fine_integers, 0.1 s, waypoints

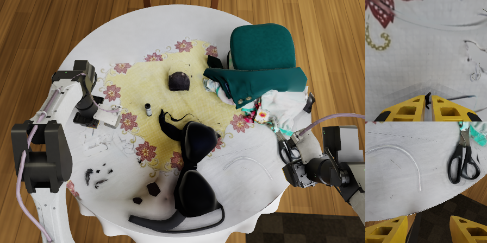R 286 -263 153, 36 18 -92, 43 -90 0, 38. L 456 336 18, 0 -1 -100, -98 17 0, 4. Camera 32 34 904, 45 1 -90, 5 -100 1
28565,-26309,15325,-29108,-6651,-6114,3848,45611,33589,1792,20164,-24049,125,436

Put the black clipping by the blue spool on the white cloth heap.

28534,-26317,15339,-29076,-6657,-6072,3860,46270,33636,4126,20260,-24101,302,250
